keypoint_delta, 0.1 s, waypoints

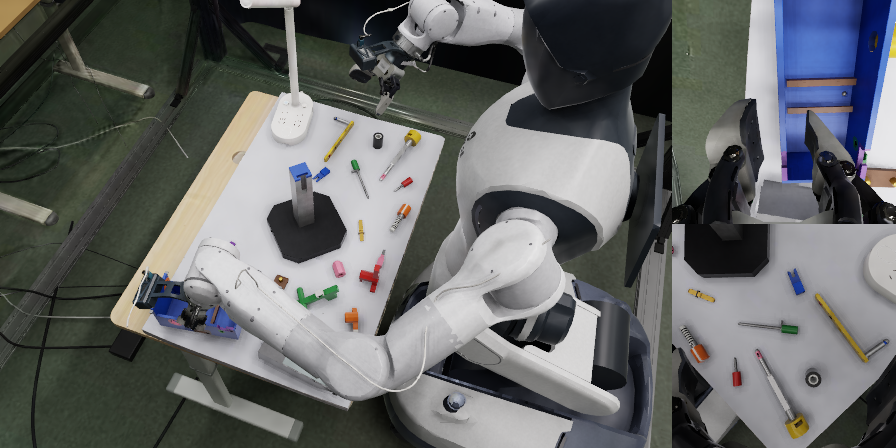R 67 1011 1001, -61 72 -34, -41 9 91, 126. L -299 1147 507, -34 94 7, 19 -1 98, 31. Camera 1244, 0 84 54, 100 0 0

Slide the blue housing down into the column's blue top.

R501500499498501500499500501 L497508500498500492502500510
